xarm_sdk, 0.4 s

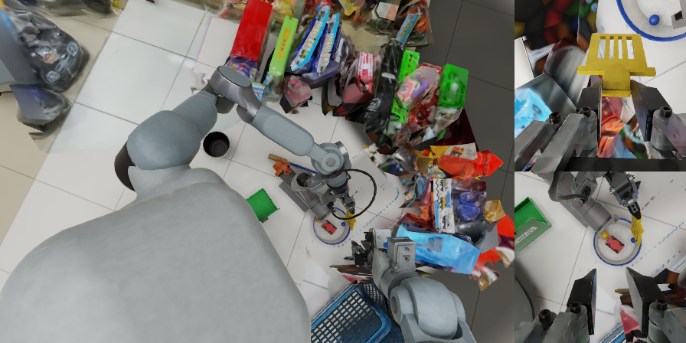R 311 -177 433, 13 22 -97, 87 -50 0, 27. L 417 -129 204, 15 -67 -72, 19 74 -65, 24. Camera 109 29 1191, 8 14 -99, 86 -51 0
right.set_servo_cartesian([311.0, -176.8, 432.8, -180.0, -15.0, 59.9])
right.set_gripper_position(223)
left.set_servo_cartesian([416.7, -129.4, 203.8, -138.2, 14.1, 177.5])
left.set_gripper_position(201)

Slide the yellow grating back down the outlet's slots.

right.set_servo_cartesian([311.1, -177.0, 432.7, -179.9, -14.9, 59.9])
right.set_gripper_position(225)
left.set_servo_cartesian([404.3, -137.7, 216.5, -146.3, 22.4, 161.3])
left.set_gripper_position(0)
